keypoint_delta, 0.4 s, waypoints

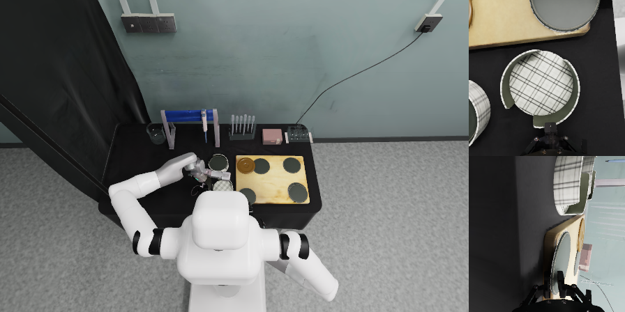R 103 1305 431, -11 42 90, -6 -91 42, 11. L -99 1285 522, 28 96 -2, -8 1 -100, 0. Camera 1329, 2 87 49, 100 -2 0

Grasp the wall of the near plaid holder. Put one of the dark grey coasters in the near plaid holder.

R500491501499491504500511495 L500500500500500500500500500
